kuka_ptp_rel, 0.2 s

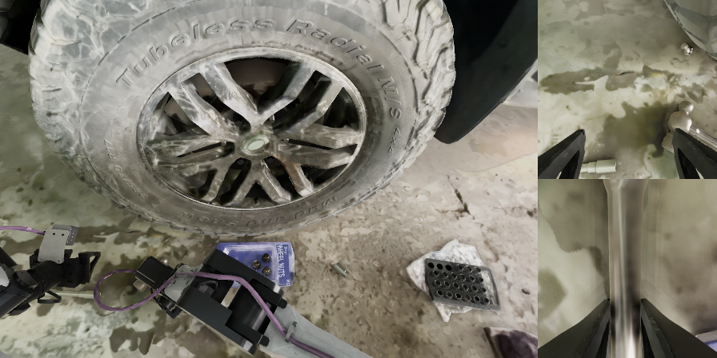R joints 61 186 128 -16 1 9, 260 235 18, 15 24 -96, 79 -61 -2, 21. L joints 49 139 45 34 36 45, 314 440 191, 70 -9 -70, -11 -99 2, 66. Camera 45 -3 872, 59 -1 -81, -1 -100 1

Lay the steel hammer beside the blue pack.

R: PTP_REL {A1 0.05, A2 0.13, A3 0.34, A4 -0.22, A5 -0.18, A6 -0.28}
R: GRIP(0.0)
L: GRIP(66.3)
